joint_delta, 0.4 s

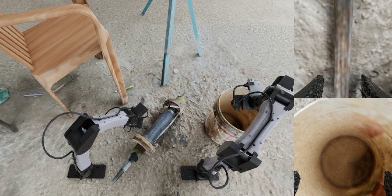R joints -40 90 111 -88 -17 -39, 277 -475 303, 47 -1 -88, 2 -100 2, 94. L joints -46 107 66 -35 -8 -33, 284 52 16, 27 -8 -96, -22 -98 2, 44. Camera -101 -20 954, 52 1 -85, 1 -100 0

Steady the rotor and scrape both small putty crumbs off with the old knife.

R561465484517525567462 L500470541432503499540
